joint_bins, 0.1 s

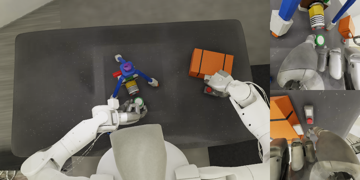R joints 18 -80 58 98 -132 5 24, 415 -366 87, 10 -3 -99, -90 -42 -8, 0, tips -41 -94 187, -39 -97 187, -23 -77 97, -4 -81 91, 15 -88 82. L joints 34 -42 28 106 131 -32 18, 378 -16 65, 77 -46 -43, -52 -85 -1, 56, tips -50 66 200, -48 132 199, -21 75 100, -1 76 94, 18 83 84. Camera 75 26 1538, 24 -2 -97, -10 -100 0

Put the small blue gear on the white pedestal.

128 128 128 128 128 128 128 0 128 128 128 128 128 128 128 128 128 128 128 128 128 128 128 127 126 128 130 128 129 128 152 128 128 128 128 128 128 128 128 128 128 128 128 128 128 128
